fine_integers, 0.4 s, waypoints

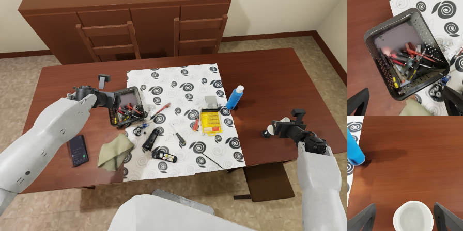R 620 -319 166, 74 25 -62, 32 -95 0, 70. L 457 484 230, 49 7 -87, 14 -99 -1, 89. Base. Head 17 63. Camera 139 76 920, 43 13 -89, 30 -95 0
61960,-31855,16563,-26735,-4433,-12898,6962,45732,48390,22987,-29917,-2014,-7898,8877,0,0,0,3025,11034

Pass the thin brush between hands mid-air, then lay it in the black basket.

58955,-32747,20006,-26676,-4270,-13022,6988,45730,48394,22982,-29914,-2022,-7899,8877,0,0,0,3025,11034
